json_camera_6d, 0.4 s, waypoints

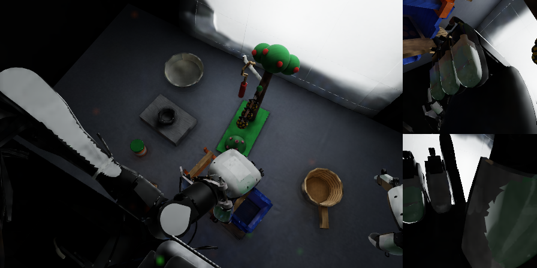R 369 154 536, -29 8 95, -19 97 -13, 95, tips 29 132 73, 30 10 82, 22 75 8, 38 73 -4, 53 71 -16. L 90 151 618, 45 66 60, 66 -70 28, 83, tips 22 -126 81, 23 -19 85, 19 -74 16, 36 -73 4, 52 -73 -8. Camera 740, 0 -37 -93
{"right": {"position": [0.369, 0.154, 0.536], "rotation": [0.939, 0.216, 0.268, -0.186, 0.973, -0.134], "gripper": 0.095, "thumb": [0.029, 0.132, 0.073], "index": [0.030, 0.010, 0.082], "middle": [0.022, 0.075, 0.008], "ring": [0.038, 0.073, -0.004], "little": [0.053, 0.071, -0.016]}, "left": {"position": [0.090, 0.151, 0.618], "rotation": [-0.605, -0.274, 0.748, 0.658, -0.700, 0.276], "gripper": 0.083, "thumb": [0.022, -0.126, 0.081], "index": [0.023, -0.019, 0.085], "middle": [0.019, -0.074, 0.016], "ring": [0.036, -0.073, 0.004], "little": [0.052, -0.073, -0.008]}}

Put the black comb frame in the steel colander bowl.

{"right": {"position": [0.370, 0.153, 0.536], "rotation": [0.939, 0.215, 0.269, -0.186, 0.974, -0.131], "gripper": 0.095, "thumb": [0.029, 0.132, 0.073], "index": [0.030, 0.010, 0.082], "middle": [0.022, 0.075, 0.008], "ring": [0.038, 0.073, -0.004], "little": [0.053, 0.071, -0.016]}, "left": {"position": [0.087, 0.128, 0.566], "rotation": [-0.608, -0.276, 0.744, 0.656, -0.703, 0.275], "gripper": 0.066, "thumb": [0.022, -0.126, 0.081], "index": [0.023, -0.019, 0.085], "middle": [0.019, -0.074, 0.016], "ring": [0.036, -0.073, 0.004], "little": [0.052, -0.073, -0.008]}}
